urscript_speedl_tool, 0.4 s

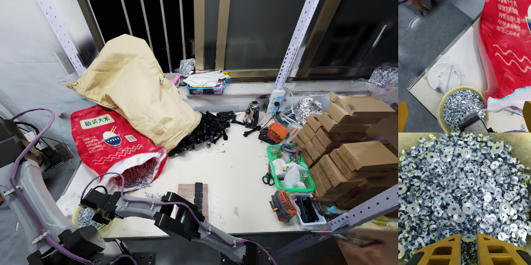R -424 776 262, -58 80 17, 29 0 96, 9. L -502 472 312, -42 79 44, 72 0 69, 93. Camera 827, -1 72 69, 100 1 0

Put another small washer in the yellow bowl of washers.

speedl(in_tool([-0.006, -0.003, 0.015, 0.01, 0.00, 0.00]), a=5) # right
rq_move(246) # right
speedl(in_tool([0.000, 0.000, 0.000, 0.00, 0.00, 0.00]), a=5) # left
rq_move(0) # left
